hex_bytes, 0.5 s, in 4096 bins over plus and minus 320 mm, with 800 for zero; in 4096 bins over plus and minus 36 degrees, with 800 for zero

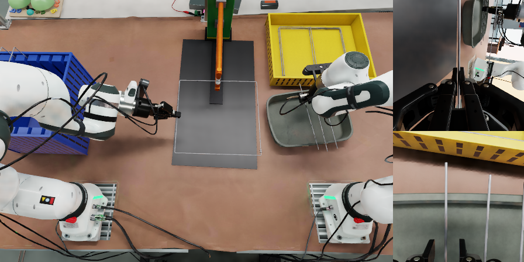R 460 964 472, -1 99 11, 99 0 11, 31. L -104 865 372, 90 43 -4, 43 -90 0, 6. Camera 1041, -3 94 33, 100 3 0

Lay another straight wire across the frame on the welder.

802803806800800800A7D8007FE8007F18067FCFFD
